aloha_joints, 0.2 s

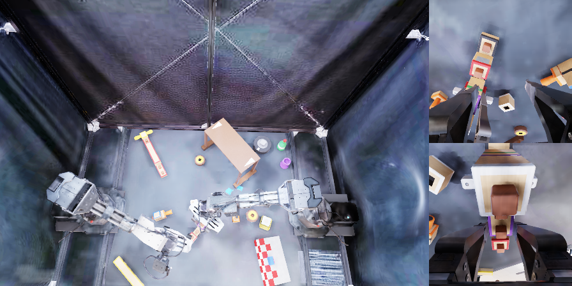R joints 2 24 -2 13 58 126, -66 23 71, -19 17 -97, -63 -78 -1, 31. L joints -25 4 18 14 63 77, -116 106 119, 15 -17 -97, 32 94 -12, 57. Camera -228 6 1245, 42 -3 -91, 1 -100 3
[-0.436, 0.071, 0.310, 0.238, 1.102, 1.338, 0.94, 0.038, 0.422, -0.041, 0.227, 1.015, 2.198, 0.50]

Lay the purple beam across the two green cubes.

[-0.433, 0.189, 0.233, 0.269, 1.084, 1.655, 0.94, 0.031, 0.447, -0.034, 0.233, 1.004, 2.189, 0.29]
